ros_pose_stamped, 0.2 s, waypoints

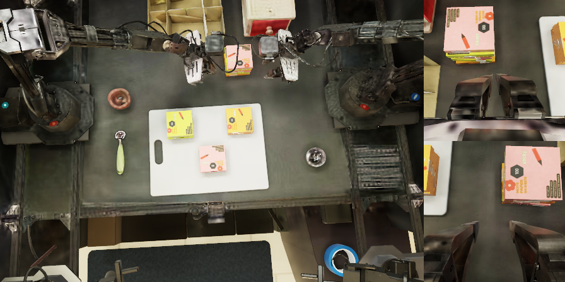R 96 -178 67, -1 51 -86, 100 5 1, 40. L 108 -13 65, 0 -61 -79, -100 1 0, 4. Camera -312 13 1002, 20 -1 -98, -5 -100 0
right_pose: {position: {x: 0.0960, y: -0.1779, z: 0.0669}, orientation: {x: -0.665, y: -0.699, z: -0.185, w: 0.187}}
right_gripper: {position: 0.0403}
left_pose: {position: {x: 0.1076, y: -0.0131, z: 0.0651}, orientation: {x: 0.667, y: -0.672, z: 0.226, w: 0.227}}
left_gripper: {position: 0.0038}

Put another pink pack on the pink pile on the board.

right_pose: {position: {x: 0.1305, y: -0.1836, z: 0.0669}, orientation: {x: -0.677, y: -0.687, z: -0.182, w: 0.191}}
right_gripper: {position: 0.0399}
left_pose: {position: {x: 0.1405, y: -0.0106, z: 0.0579}, orientation: {x: 0.677, y: -0.665, z: 0.218, w: 0.228}}
left_gripper: {position: 0.0032}
